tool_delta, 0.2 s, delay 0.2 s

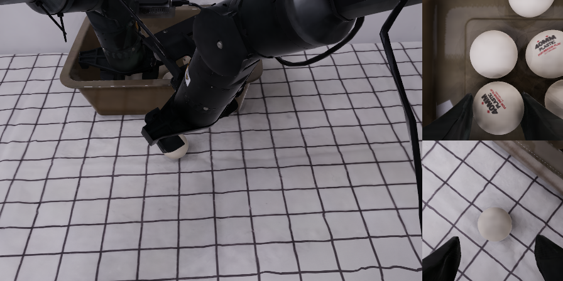R -49 372 374, -30 89 35, 75 0 66, 63. L -139 410 526, -1 93 36, 100 1 0, 39. Camera 443, -2 73 69, 100 3 0

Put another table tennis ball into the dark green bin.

R497500505500499501501 L502503498499502501495
